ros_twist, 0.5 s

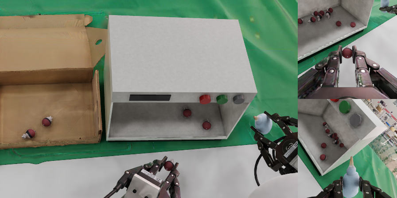R 425 -217 109, 84 19 -51, 51 -60 61, 37. L 322 16 121, 71 -51 -49, -57 -82 3, 19. Camera -3 193 886, 53 -17 -83, -8 -99 14

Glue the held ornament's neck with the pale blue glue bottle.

right_twist: {linear: {x: 0.088, y: -0.052, z: -0.029}, angular: {x: 0.57, y: 0.05, z: -0.35}}
right_gripper: {position: 0.008}
left_twist: {linear: {x: 0.017, y: 0.001, z: -0.002}, angular: {x: 0.34, y: -0.31, z: -0.38}}
left_gripper: {position: 0.006}
